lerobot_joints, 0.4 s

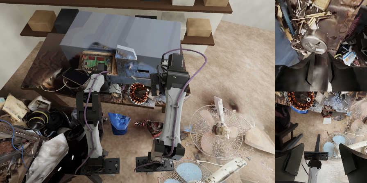R joints -11 86 111 -87 -6 -11, 278 -193 315, 47 2 -88, 2 -100 -1, 87. L joints -2 125 98 -53 -1 95, 463 175 46, 18 2 -98, -98 11 -18, 29. Camera -112 -42 984, 51 -3 -86, -5 -100 1
{"right_j1.pos": -11.1, "right_j2.pos": 86.1, "right_j3.pos": 111.1, "right_j4.pos": -87.4, "right_j5.pos": -6.2, "right_j6.pos": -10.8, "right_grip.pos": 100, "left_j1.pos": -1.7, "left_j2.pos": 124.8, "left_j3.pos": 97.9, "left_j4.pos": -52.8, "left_j5.pos": -1.1, "left_j6.pos": 94.5, "left_grip.pos": 34}

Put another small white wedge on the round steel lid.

{"right_j1.pos": -11.1, "right_j2.pos": 86.1, "right_j3.pos": 111.1, "right_j4.pos": -87.4, "right_j5.pos": -6.2, "right_j6.pos": -10.8, "right_grip.pos": 100, "left_j1.pos": -1.1, "left_j2.pos": 117.8, "left_j3.pos": 94.7, "left_j4.pos": -56.5, "left_j5.pos": -1.3, "left_j6.pos": 93.2, "left_grip.pos": 33}
